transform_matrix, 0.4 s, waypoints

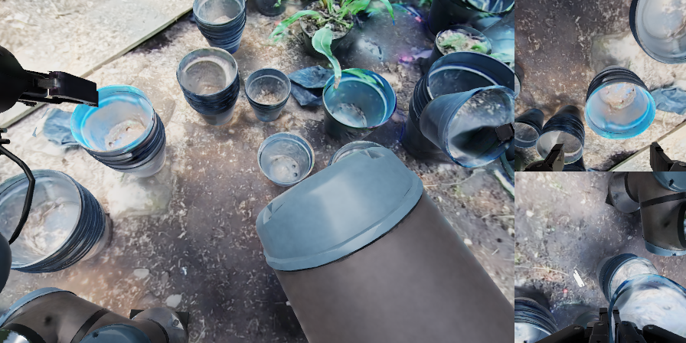R 271 -440 368, 12 37 -92, -11 93 36, 6. L 376 246 442, 44 -6 -90, 16 99 1, 87. Camera 79 -12 789, 38 -3 -92, -12 -99 -2
right matrix: -0.987 -0.111 0.115 0.271 -0.062 0.928 0.368 -0.440 -0.148 0.356 -0.923 0.368; gripper: 0.006
left matrix: -0.883 0.164 0.440 0.376 0.152 0.986 -0.063 0.246 -0.444 0.011 -0.896 0.442; gripper: 0.087

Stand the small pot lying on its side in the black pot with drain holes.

right matrix: -0.910 -0.290 -0.297 0.377 -0.386 0.856 0.345 -0.340 0.154 0.428 -0.890 0.320; gripper: 0.000
